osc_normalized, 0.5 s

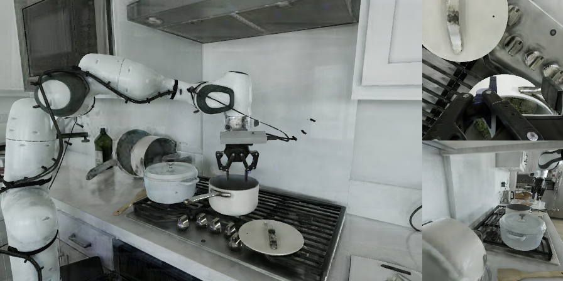R 583 -179 219, 5 3 -100, -84 55 -3, 55. Camera 72 -816 489, 53 83 -17, 84 -54 0

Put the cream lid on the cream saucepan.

[0.113, -0.328, -0.093, -0.036, 0.054, -0.049, -0.26]
